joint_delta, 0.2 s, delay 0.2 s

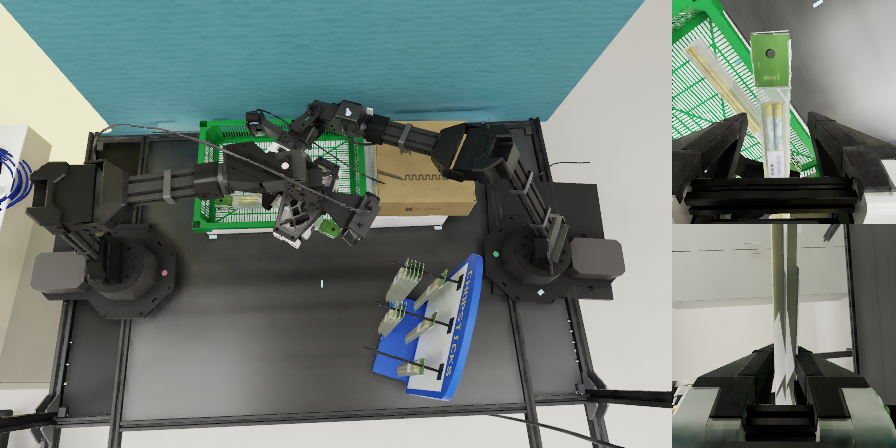R joints -22 40 -26 83 85 -12, 74 118 231, -85 51 -13, 11 -7 -99, 9. L joints 4 11 -15 1 92 36, 34 35 251, 0 -2 -100, -85 52 -1, 45. Camera -251 1 1032, 33 -1 -95, -4 -100 0

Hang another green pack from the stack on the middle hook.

R500500500500500500496 L505498513501499500494
